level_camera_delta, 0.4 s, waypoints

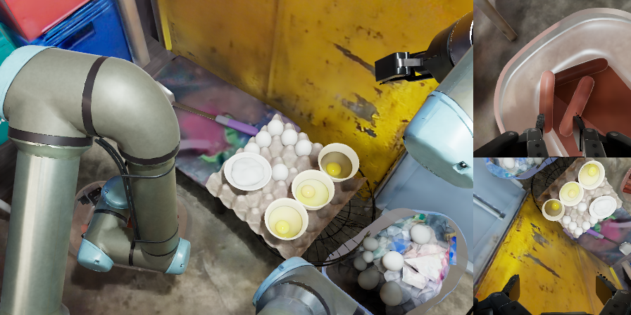R 263 505 400, -1 88 48, -100 2 -7, 87. L -350 1150 368, -36 93 1, 68 25 69, 36. Camera 1232, 1 89 46, 100 -1 0

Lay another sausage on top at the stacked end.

R500500500500500500501 L471518497498505500501
